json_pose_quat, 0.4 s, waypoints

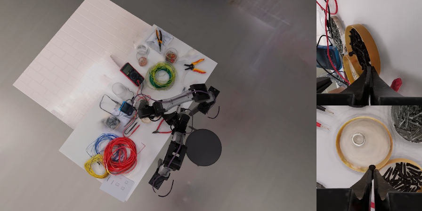R 299 29 73, 41 18 -90, 27 -96 -7, 2. L 212 -29 24, 80 -31 -51, -52 6 -85, 0. Camera 146 136 1351, 10 -15 -98, -83 -56 0
{"right": {"position": [0.299, 0.029, 0.073], "rotation": [0.065, -0.965, -0.126, -0.219], "gripper": 0.002}, "left": {"position": [0.212, -0.029, 0.024], "rotation": [0.252, -0.539, 0.683, -0.423], "gripper": 0.000}}

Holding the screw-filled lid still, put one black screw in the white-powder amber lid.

{"right": {"position": [0.315, 0.039, 0.037], "rotation": [0.059, -0.969, -0.127, -0.205], "gripper": 0.000}, "left": {"position": [0.208, -0.023, 0.010], "rotation": [0.247, -0.536, 0.700, -0.403]}}
